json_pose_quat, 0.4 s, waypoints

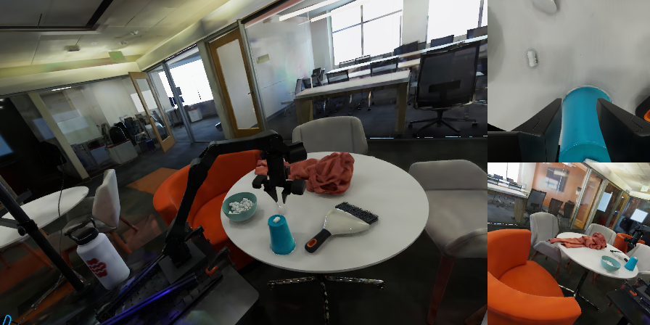R 365 -204 144, 0 10 -100, 34 -94 -9, 26. Camera -70 -669 589, 53 76 -38, 73 -63 -25
{"arm": {"position": [0.365, -0.204, 0.144], "rotation": [0.047, -0.984, -0.172, -0.007], "gripper": 0.026}}

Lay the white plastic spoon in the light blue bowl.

{"arm": {"position": [0.466, -0.089, 0.062], "rotation": [0.112, -0.877, -0.465, -0.046]}}
